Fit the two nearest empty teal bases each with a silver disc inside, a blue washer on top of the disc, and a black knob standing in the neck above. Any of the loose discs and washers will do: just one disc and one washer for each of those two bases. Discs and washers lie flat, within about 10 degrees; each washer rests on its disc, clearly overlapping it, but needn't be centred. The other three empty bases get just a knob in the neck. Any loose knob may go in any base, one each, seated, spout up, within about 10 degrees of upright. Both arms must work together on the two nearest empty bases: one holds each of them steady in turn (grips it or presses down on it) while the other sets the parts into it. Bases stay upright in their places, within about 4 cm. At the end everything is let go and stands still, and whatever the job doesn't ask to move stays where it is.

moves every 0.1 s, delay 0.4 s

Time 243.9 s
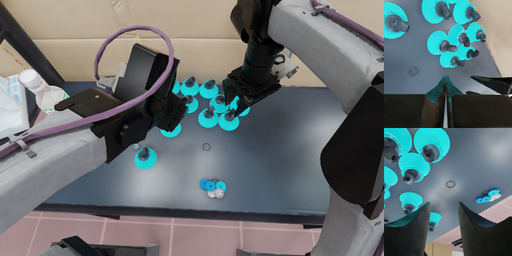C563 R521617320501600497552497415036 L490609317515574566554438558000

R500497500 L498512496497501501500
L499505499
hold
hold
hold
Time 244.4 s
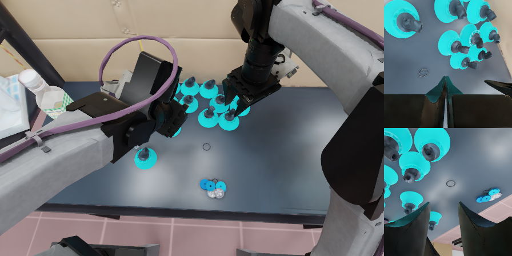C563 R521616320500600497552498415036 L489616315513578561556444561000

hold
hold
hold
hold
hold
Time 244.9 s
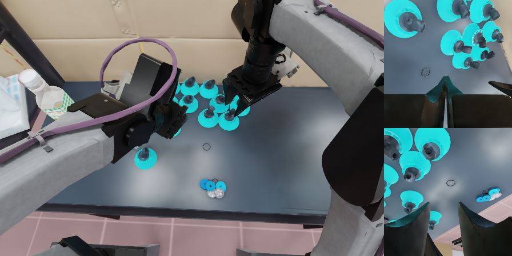C563 R521616320500600498552498415036 L488616315513578561556444561000

hold
hold
hold
hold
hold
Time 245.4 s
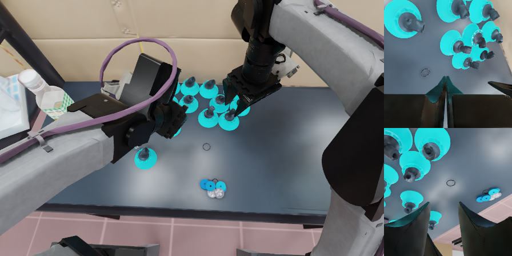C563 R521616320500600498552498415036 L488616315513578561556444561000

hold
hold
hold
hold
hold
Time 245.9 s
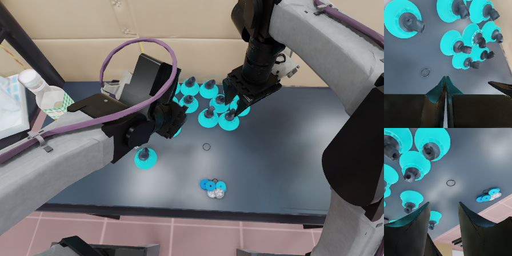C563 R521616320500600498552498415036 L488616315513578561556444561000

done
